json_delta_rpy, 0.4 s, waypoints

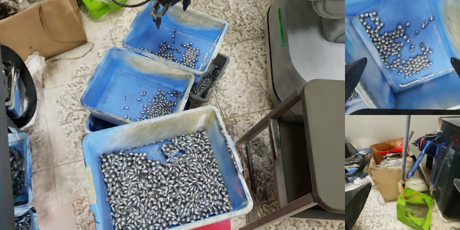R 412 -322 523, 92 27 -28, 28 -96 -2, 101. L 396 99 319, 6 -6 -100, -70 -71 0, 101. Camera 365 824 1121, 1 -46 -89, -100 -6 2

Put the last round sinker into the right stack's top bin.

{"left": {"position": {"x": 0.7, "y": 2.1, "z": 3.8}, "rotation": {"roll": 0.3, "pitch": -0.3, "yaw": -0.3}}}
